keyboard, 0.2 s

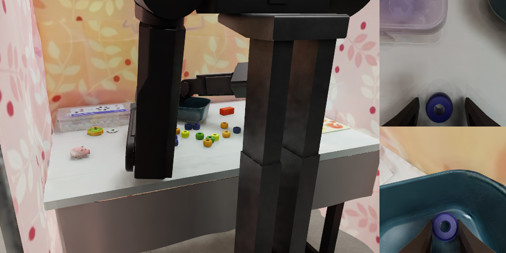R -106 366 1235, -65 63 43, 56 1 83, 26. L -154 375 1027, -18 87 47, 92 -1 38, 51. Camera 391, 0 34 94, 100 -1 0

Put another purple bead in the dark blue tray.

R> r1 s1 z13 L> f1 w1 x16
